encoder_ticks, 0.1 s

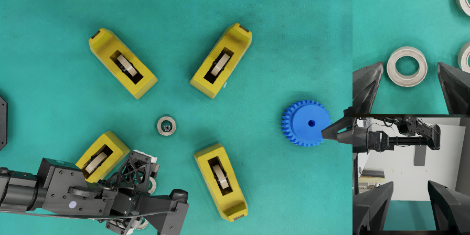R joints -39 -48 86 -60 -67 -53, -14 -226 234, -25 96 12, -7 -14 99, 37. L joints -19 15 26 -1 34 0, -132 80 19, -8 -23 -97, -95 31 1, 56. Camera -1 13 722, 2 0 -100, 1 -100 0
1609,1504,3022,1368,1286,1449,37,1833,2222,2343,2042,2440,2043,56

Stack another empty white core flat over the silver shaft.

1608,1520,3023,1372,1289,1448,37,1839,2227,2347,2044,2431,2041,43
